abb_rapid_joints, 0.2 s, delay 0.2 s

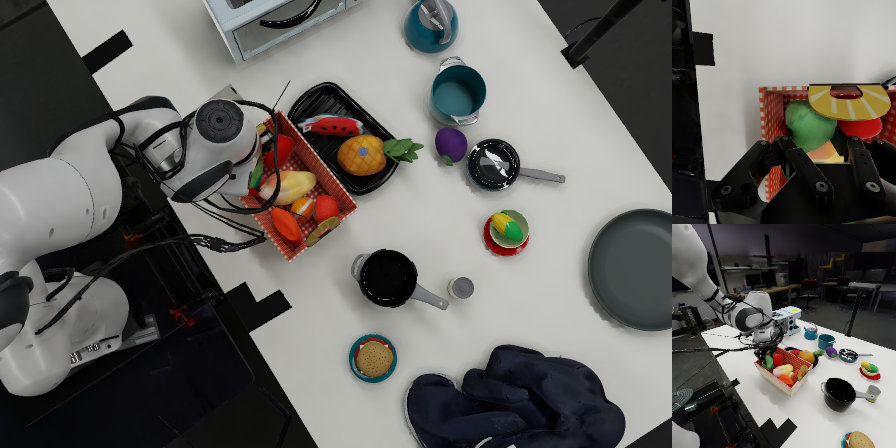R joints -10 0 18 -149 1 149 92, 435 62 103, 0 2 -100, 100 8 0, 48. Camera 440 -251 1375, 6 9 -99, 84 -55 0
MoveAbsJ [-9.9,0.3,17.8,-149.0,1.4,149.3,91.6], vmax, fine, tool0;
g_MoveTo 48.2;

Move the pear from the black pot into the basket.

MoveAbsJ [-9.6,-0.9,18.0,-151.0,-0.5,150.6,93.2], vmax, fine, tool0;
g_MoveTo 7.7;
